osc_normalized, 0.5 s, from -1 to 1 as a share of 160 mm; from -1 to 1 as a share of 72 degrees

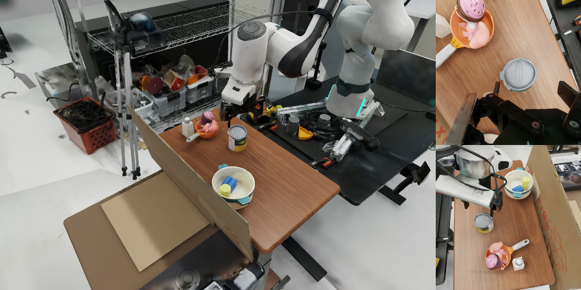R 503 -63 105, -12 -18 -98, -92 38 4, 89. Camera 984 508 655, -42 -63 -66, -83 56 0

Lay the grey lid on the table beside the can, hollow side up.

[-0.003, 0.001, 0.008, -0.001, 0.001, 0.002, -1.00]
